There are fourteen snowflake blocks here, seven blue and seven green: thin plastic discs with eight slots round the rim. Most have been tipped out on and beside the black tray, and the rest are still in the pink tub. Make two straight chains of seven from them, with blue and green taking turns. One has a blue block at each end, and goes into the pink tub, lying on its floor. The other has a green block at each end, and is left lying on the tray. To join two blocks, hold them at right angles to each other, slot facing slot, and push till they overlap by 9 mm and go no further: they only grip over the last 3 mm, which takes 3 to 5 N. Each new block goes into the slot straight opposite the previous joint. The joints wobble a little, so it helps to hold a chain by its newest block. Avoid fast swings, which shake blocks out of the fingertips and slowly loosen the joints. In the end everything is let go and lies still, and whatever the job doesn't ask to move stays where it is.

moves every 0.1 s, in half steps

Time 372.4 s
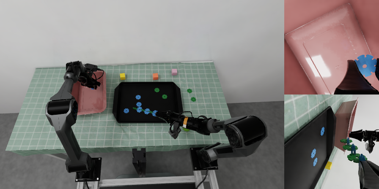C561 R520695331412529539468405497001 L428708381508599515594498466031

L595440448523590498500
L598450444525590497500
L601466441525588497500
L601478441525588497500
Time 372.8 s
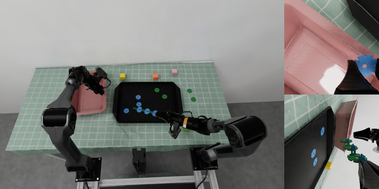C561 R520695331412529539468405497001 L443702371518596519566503425031

L601492441524588495500
L601502441524590495500
L600514444524590495500
L600520444525590497500
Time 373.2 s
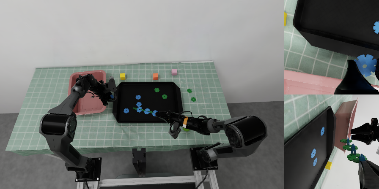C561 R520695331412529539468405497001 L458706361529594518523511403031

L599524446525588497500
L600524448524588495500
L591512453519572495500
L585504458515554494500
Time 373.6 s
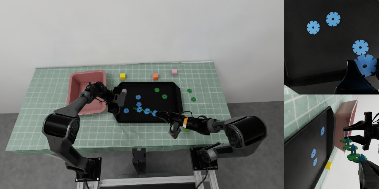C561 R520695331412529539468405497001 L473710352538592513478522405031

L564494471505530496500
L548488479497516499500
L530488488496508500500
L517488495
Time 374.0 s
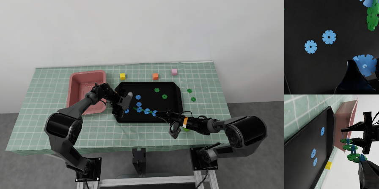C561 R520695331412529539468405497001 L479711350539592511470523408031

L509490494
L509490494
L509490494
L507492495
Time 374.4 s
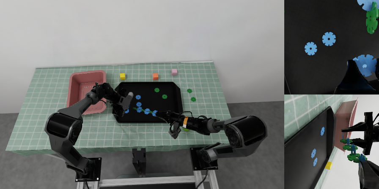C561 R520695331412529539468405497001 L480710349539592509469523408031

L503494497
L502496499
hold
hold
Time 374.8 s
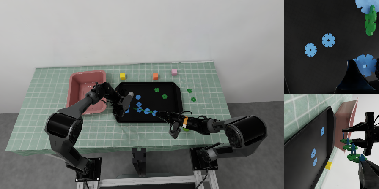C561 R520695331412529539468405497001 L480709349539592509468522408031

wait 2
L505500496497500497500
L509500494494500496500
L512500491491500495500
L515502490491500493500
L518500491491500495500
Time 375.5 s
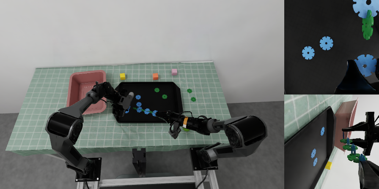C561 R520695331412529539468405497001 L481709348541591505468519407031

L519498493494500496500
L517496493
L515496494495498498500
L513498495
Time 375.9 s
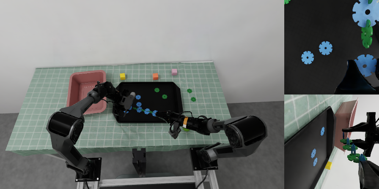C561 R520695331412529539468405497001 L483709347541591503468518407031

L511498496496500500500
L507500497
L504500499
hold
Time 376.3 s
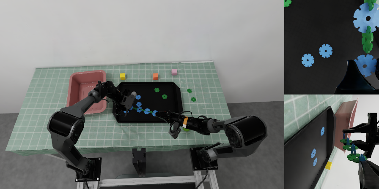C561 R520695331412529539468405497001 L485708347542591502468517407031

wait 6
L502500499
L504498499498500501500
L506496498
L506496498
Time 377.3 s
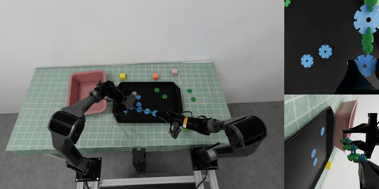C561 R520695331412529539468405497001 L485708347541591501468516407031

L506498498
L506498498
L506498498498502501500
L506498498
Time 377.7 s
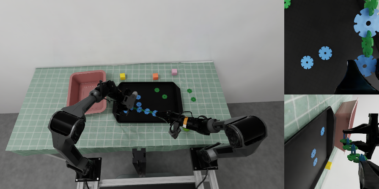C561 R520695331412529539468405497001 L486708346541591501468515407029

hold
hold
L500500500500500500514
hold
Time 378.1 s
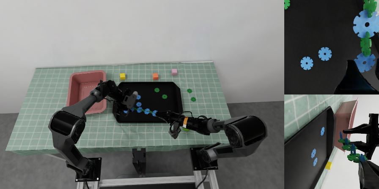C561 R520695331412529539468405497001 L486708346541591500467515407035

L500500500500500500493
L500500500500500500487
L500500500500500500493
hold
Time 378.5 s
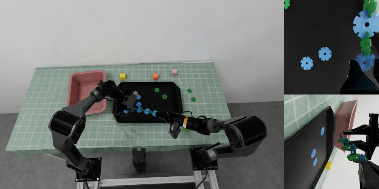C561 R520695331412529539468405497001 L486708346541591500467515407026

hold
L494504500
L487508501
L486510501
L486512501
L486512501503498497500
L486510503507496495500
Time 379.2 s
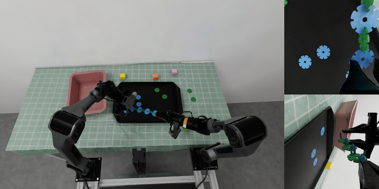C561 R520695331412529539468405497001 L484709346541591499466514407026

L483508507507496495500
L484504513509494496500
L487498511507496497500
L494496507505496496500
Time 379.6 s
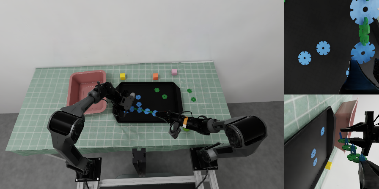C561 R520695331412529539468405497001 L483710347541591502467517407026

L503494501
L506492500
L508492499502498499500
L510492498500498500500
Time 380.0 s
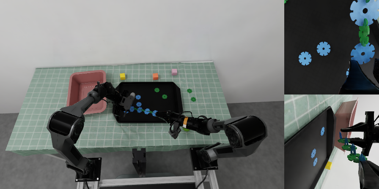C561 R520695331412529539468405497001 L483710346542591502468517407026

L511490500498498501500
L509490501
L504494500
L501498497
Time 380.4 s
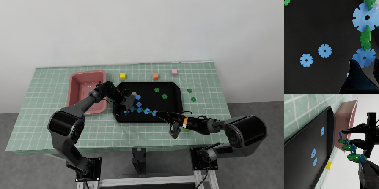C561 R520695331412529539468405497001 L485709347541591502468516407026

hold
hold
L502498499500502500528
L502500499500502500528
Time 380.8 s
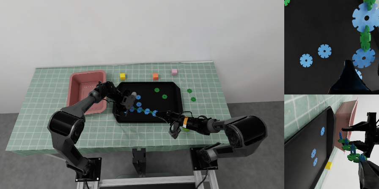C561 R520695331412529539468405497001 L485709346541591502468516407045

L500500500500500500515
hold
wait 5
L504502499500492496500
L508506499501484491500
